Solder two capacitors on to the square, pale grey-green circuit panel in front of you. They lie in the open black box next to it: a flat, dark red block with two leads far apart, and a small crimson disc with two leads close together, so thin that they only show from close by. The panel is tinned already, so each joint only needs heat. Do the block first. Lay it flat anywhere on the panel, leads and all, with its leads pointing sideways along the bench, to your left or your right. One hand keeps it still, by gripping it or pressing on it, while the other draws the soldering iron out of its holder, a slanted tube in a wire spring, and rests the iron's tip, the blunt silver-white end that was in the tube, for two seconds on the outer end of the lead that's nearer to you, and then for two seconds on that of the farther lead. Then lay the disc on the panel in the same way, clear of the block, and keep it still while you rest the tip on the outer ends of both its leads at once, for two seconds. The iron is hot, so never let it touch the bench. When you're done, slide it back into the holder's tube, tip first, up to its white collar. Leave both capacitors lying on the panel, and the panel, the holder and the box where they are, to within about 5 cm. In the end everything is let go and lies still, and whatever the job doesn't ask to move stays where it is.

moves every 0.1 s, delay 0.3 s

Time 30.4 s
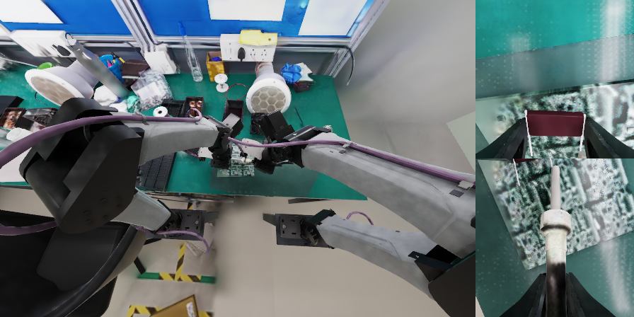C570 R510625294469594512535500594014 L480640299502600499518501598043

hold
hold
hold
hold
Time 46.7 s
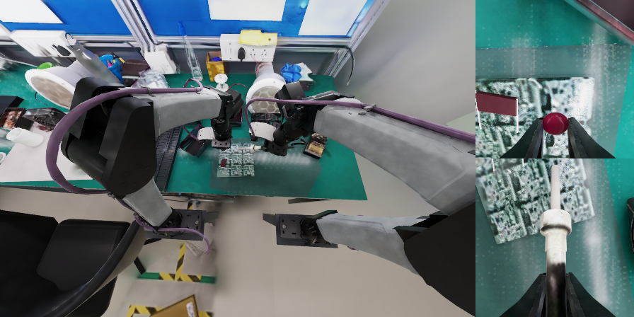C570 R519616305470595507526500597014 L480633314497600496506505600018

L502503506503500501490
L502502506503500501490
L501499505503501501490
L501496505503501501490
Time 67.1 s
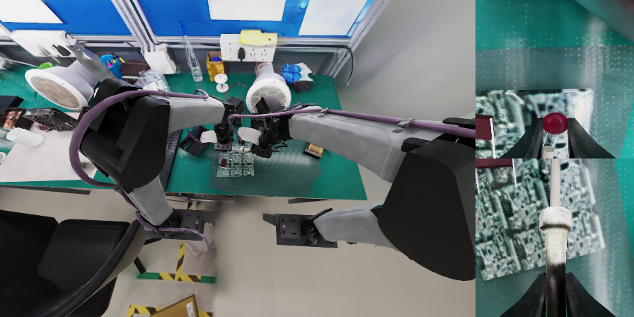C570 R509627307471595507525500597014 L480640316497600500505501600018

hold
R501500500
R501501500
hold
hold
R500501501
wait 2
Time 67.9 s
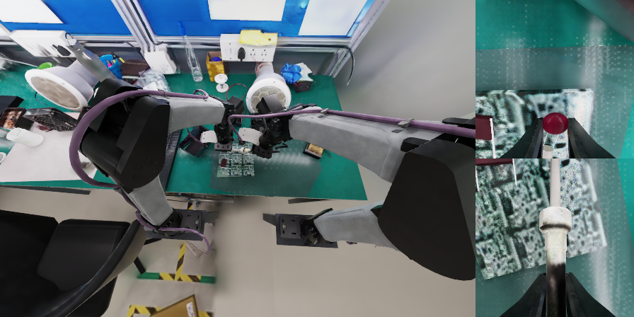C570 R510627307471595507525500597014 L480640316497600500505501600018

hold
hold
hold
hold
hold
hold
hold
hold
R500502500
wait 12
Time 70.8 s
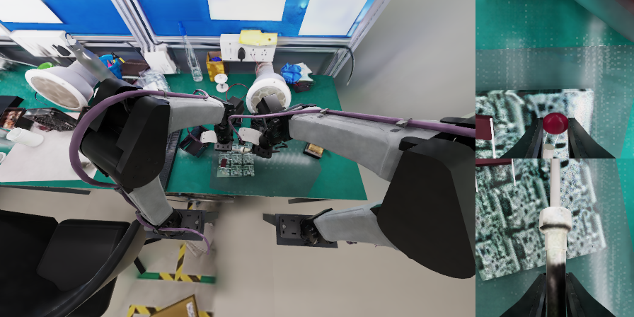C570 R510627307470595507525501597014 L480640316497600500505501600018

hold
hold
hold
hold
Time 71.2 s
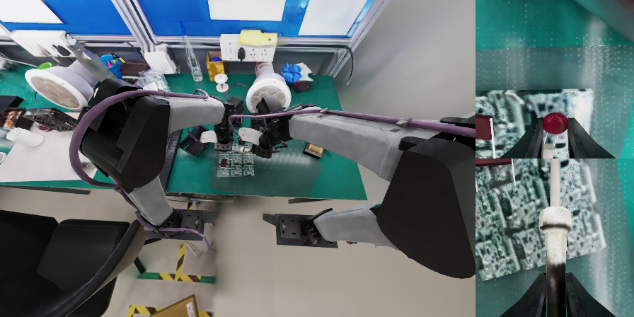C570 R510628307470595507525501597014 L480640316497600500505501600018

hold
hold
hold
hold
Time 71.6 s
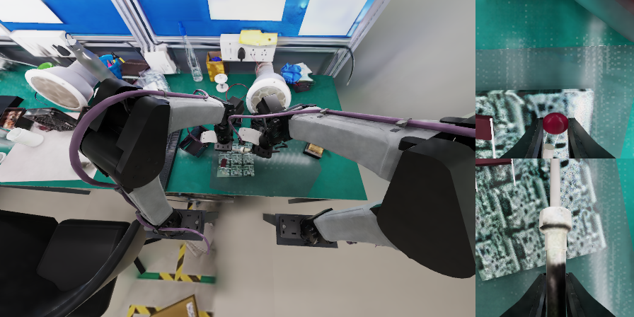C570 R510628307470595507525501597014 L480640316497600500505501600018

hold
hold
hold
R500496499
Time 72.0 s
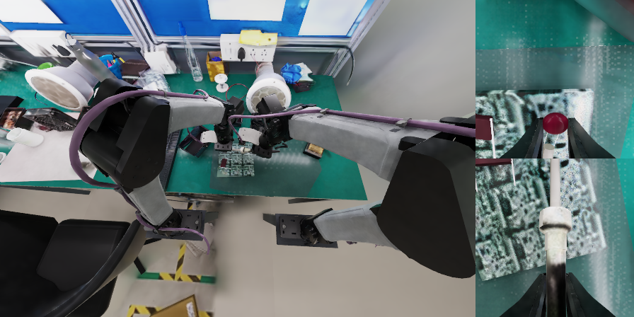C570 R510628307470595507525501597014 L480640316497600500505501600018

R500491499
R503484499
R506477499
R515467497501502500490 L500500499500500500521
R522459496502504501490 L500499499500500500521
R523460497503511501490 L500499499500500500518
R521466497502517501490 L501500506503500499500
R518475496500522500490 L502486507503500499500
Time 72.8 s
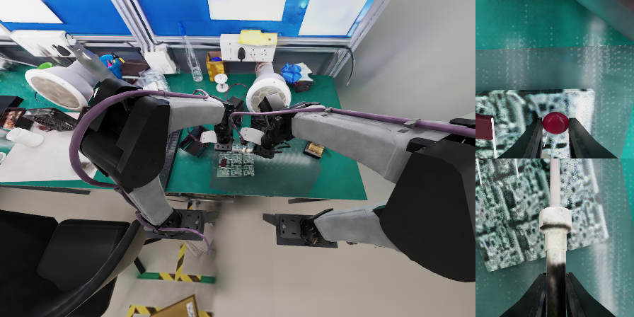C570 R513625306472596505527503596014 L480640315497600498506502600028

R520481494499526500490 L502472507504500499500
R521484493498529500490 L499459508504500499500
R522485492498530500490 L497448508504500499500
R522484494499530500490 L491440509505500498500
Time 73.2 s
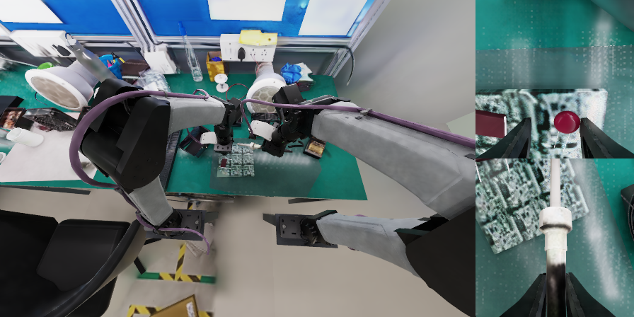C570 R520617305473596512544501590014 L480640313496600495506505600037

R522484495499530500490 L485436508506500498500
R522484495499530500490 L480436506506500498500
R522484494499531500490 L478438505505500498500
R523485493499531500490 L477440504505501499500
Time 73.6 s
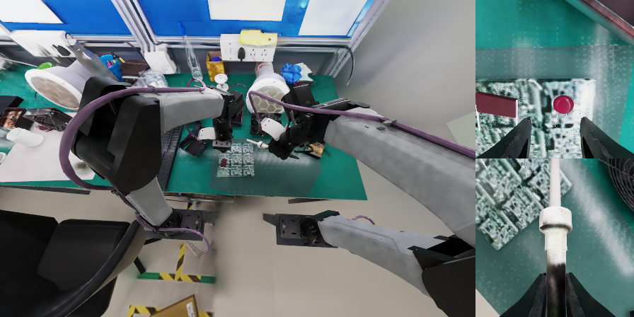C570 R525615304478596515565503576014 L479632314495600494505506600037

R523485493500531499490 L477440503505501499500
R523485494500530499490 L483452501505502499500
R523485494500530499490 L489464500505502499500
R524486494500531499490 L494474500505502499500
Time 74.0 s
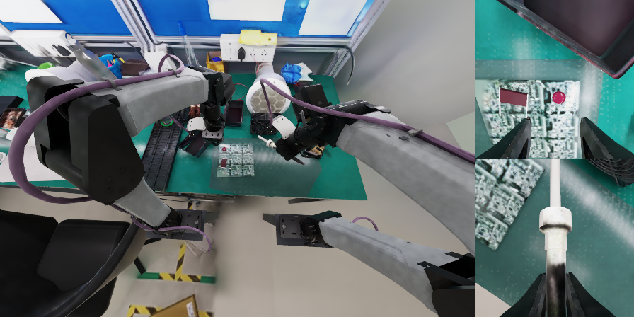C570 R532612302484597518584504555014 L473619316496600494504506600037

R524485493500531499490 L497478503506501499500
R524485493500531499490 L498478505507501498500
R524484493500530499490 L499480506508501498500
R524483494501530499490 L498485505506500499500
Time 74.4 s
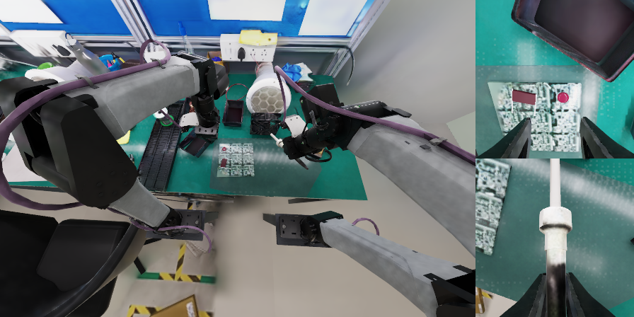C570 R538610301490598519596504529014 L470614314496600492505508600037

R523481496501530499490 L499493504503500500500
R523479497502530499490 L499500503
R523478498503531498490 L500503501
R524478497503531498490 L500504500
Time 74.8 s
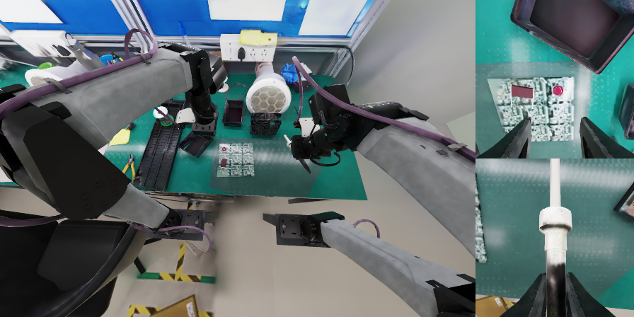C570 R546609298497599517600503497014 L470608316498600499506501600037

R524478497503530498490 L500504500
R525478497503530497490 L500504500
R524478497503530497490 L500504500
R518481498503522497490 L500504500
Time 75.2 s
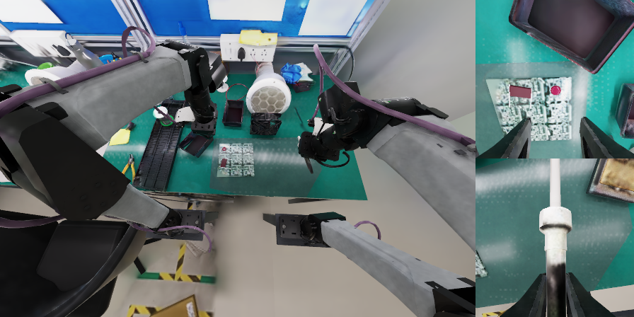C570 R553607297503599514595501469014 L470607316497600499506501600037

R517484500503519497490 L500503500
R516487501503516497490 L500503500
R515487503503513498490 L500503500
R513489506503509498490 L500502500
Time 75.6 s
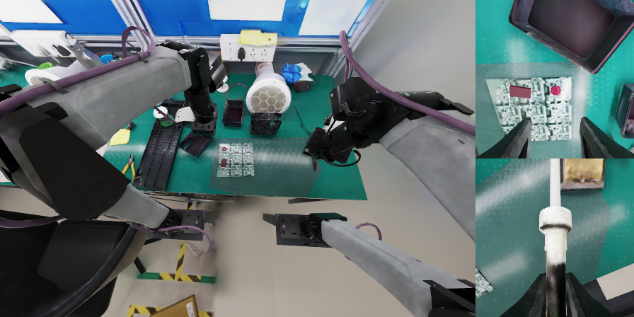C570 R558605296508599512585500448014 L470607316497600499506501600037

R511491508503506498490
R510492509503504497490
R510492511504503497490
R510492513505502497490
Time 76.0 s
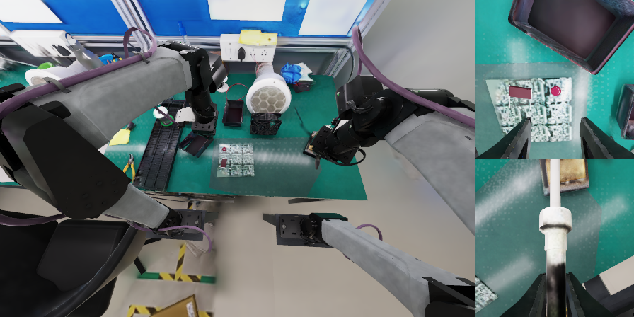C570 R561604296509599511580499440014 L470608316497600499506501600037

R509490513505501497490
R507489511506501497490
R505488510506500497490
R505487509506500497490
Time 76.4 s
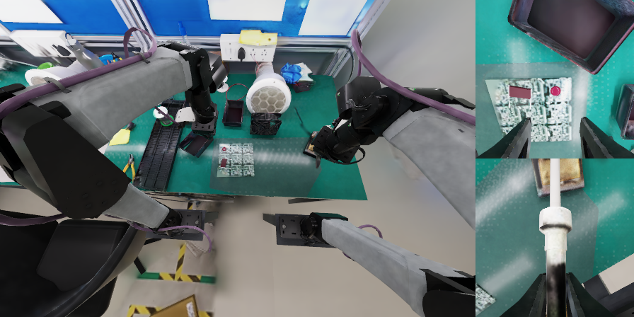C570 R563606297509599508579498438014 L470608316497600499506501600037

R505487508505500497490
R505487507505500497490
R505489506504500498490
R503493503503500499490
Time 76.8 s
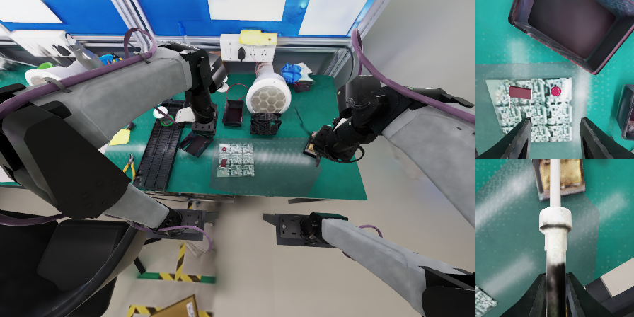C570 R563606298509599509578498438014 L470608316497600499506501600037

R502495501
R500497500
R500498500
hold
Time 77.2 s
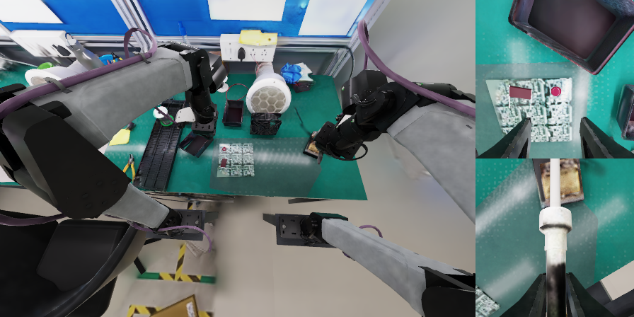C570 R564604300511599512578499438014 L470608316497600499506501600037

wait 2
R501501501
R502502502
R503502503
R503503503
R503504503
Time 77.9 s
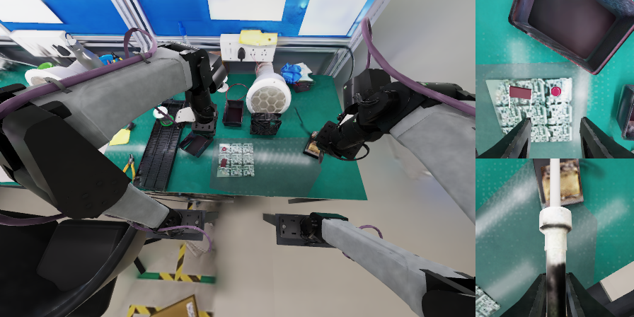C570 R565603300511598513578499438014 L470608316497600499506501600037

R503505504
R501505504
R500505504
R499505503
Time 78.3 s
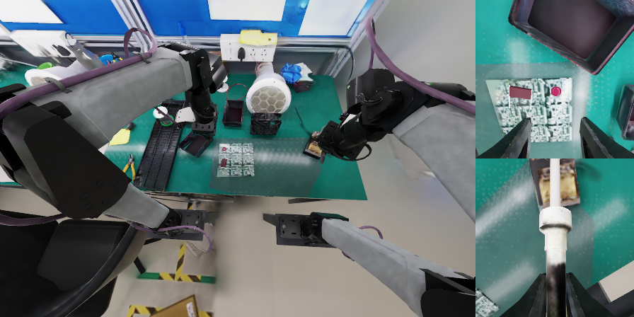C570 R566603300512598513578499437014 L470608316497600499506501600037

R499505503
R500506504
R501508506
R502509507
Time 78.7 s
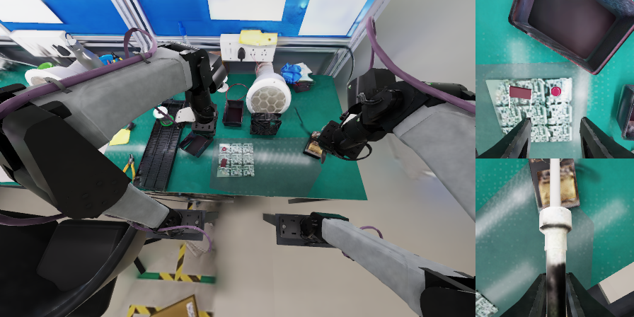C570 R566603300512598514578499438014 L470608316497600499506501600037

R503508507
R503508507
R502508507
R501507506
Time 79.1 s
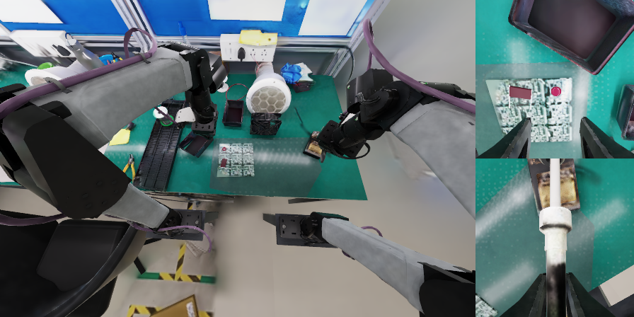C570 R567604301512598513578499438014 L470608316497600499506501600037

R501506504
R500504502
R500504502
R500504501
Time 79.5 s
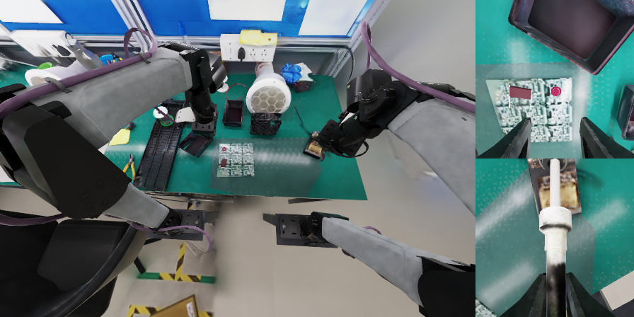C570 R568606303511599513578499438014 L470608316497600499506501600037

R500504502
R499504501
R499503501
R499502500
R499502499
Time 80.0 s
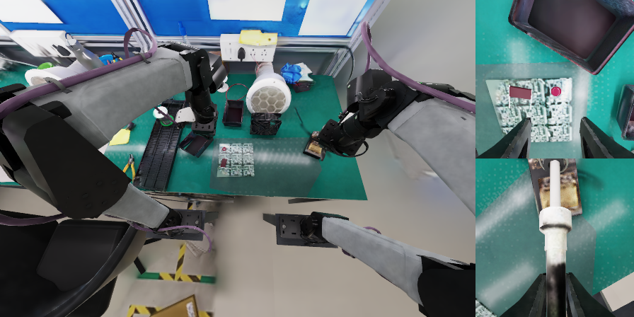C570 R568606303511599513578499438014 L470608316497600499506501600037

R499502498
R499502498
R499502498
R499501498
R499501498
R499501498
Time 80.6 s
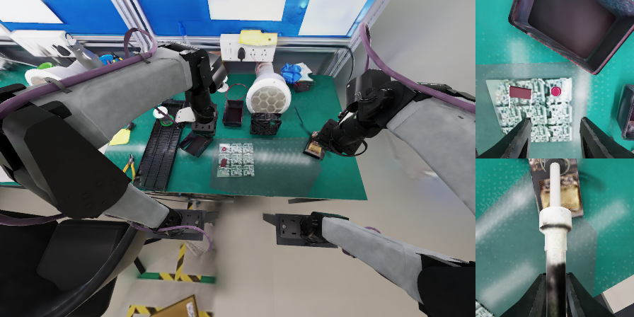C570 R568606304511598513578500438014 L470608316497600499506501600037

R499501498
R499500498
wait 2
R503504504
R507507509
R510510513
R512511515
R511509515
R510507514
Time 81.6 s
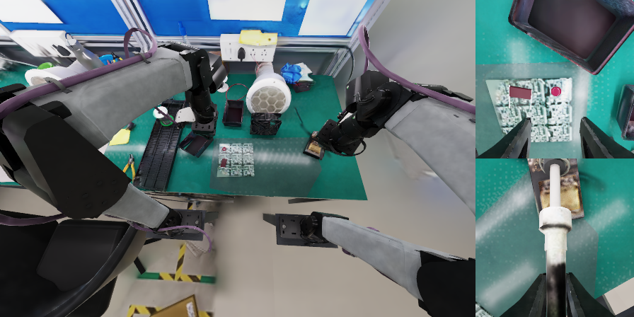C570 R569608305511599513578500437014 L470608316497600499506501600037

R509504512
R507501509
R507500509
R507500509
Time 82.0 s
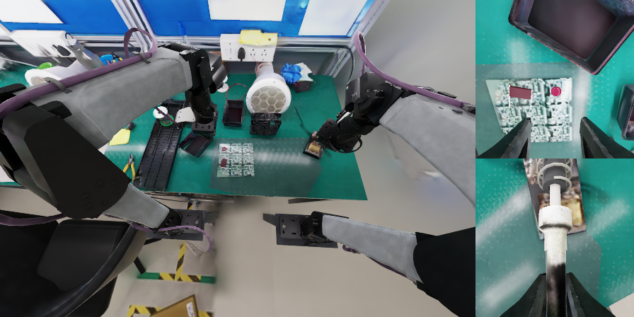C570 R572612309510599513578500437014 L470608316497600499506501600037

R507501511
R507501511
R507501510
R506499508
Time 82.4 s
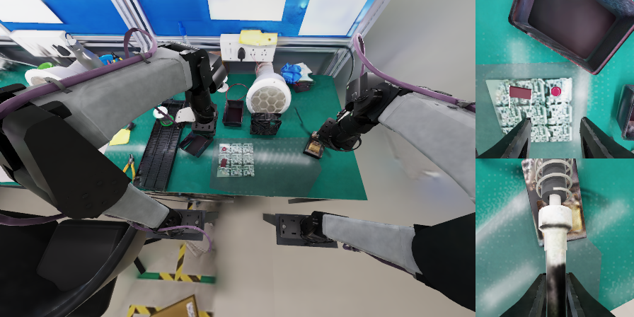C570 R573613310510599512578500437014 L470608316497600499506501600037

R505499506
R505499506
R504499506
R504499506
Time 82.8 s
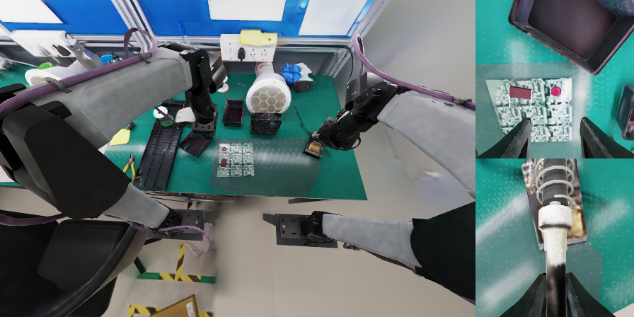C570 R574614311510599512578500437014 L470608316497600499506501600037

R505499506
R504498505
R503498504
R502498503
R502498503
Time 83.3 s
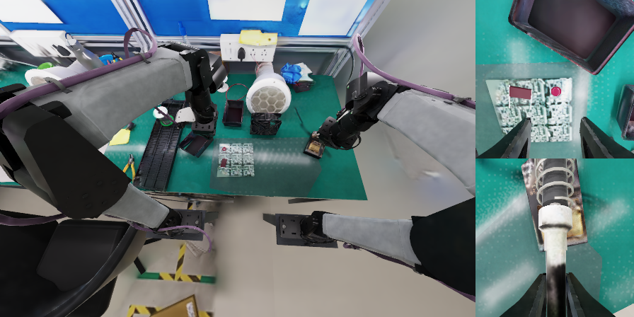C570 R574614312510599512578500438014 L470608316497600499506501600037

R502498503
R502498503
R502498503
R502498503
R501498502
R501498502
R501498502
R501498502
R501498502
R501498502
R501498502
R501498502
R501498502
R501498502
R501498502
R500498502
R500498501
R500498501
hold
R501499503
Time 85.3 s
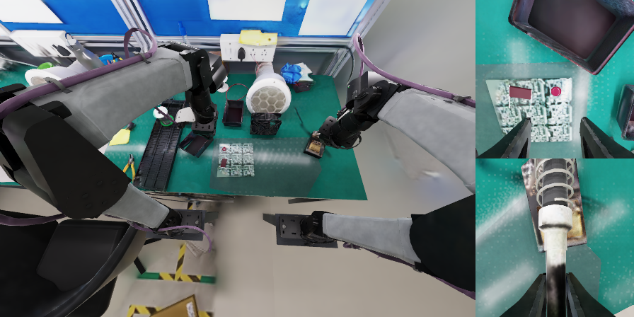C570 R575614312510599512578499438014 L470608316497600499506501600037

R503500504
R502500504
R502501503
R501501502
R501501502
R501501501
R501501501
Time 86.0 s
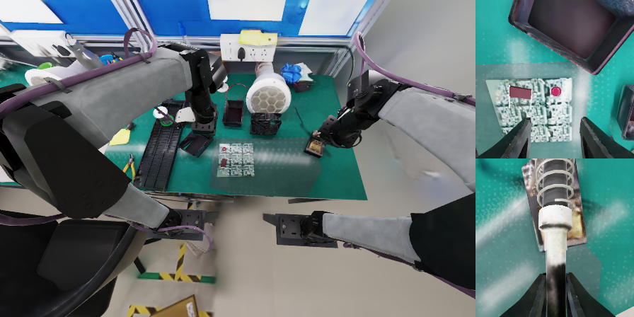C570 R575614313511599512578499438014 L470608316497600499506501600037

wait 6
R500500500
R500499500
R500498501
R500497500
R500497500
R499497498
R499499498
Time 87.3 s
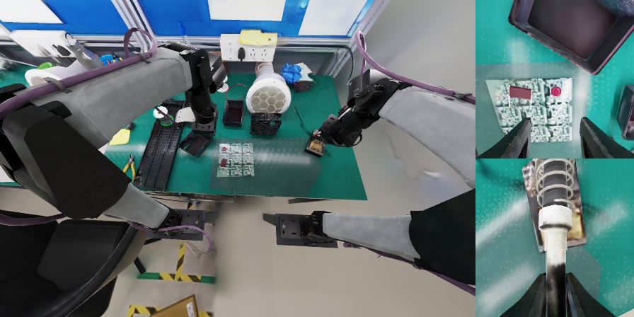C570 R576614314511599513578499438014 L470608316497600499506501600037

R500500499
hold
R501501500
hold
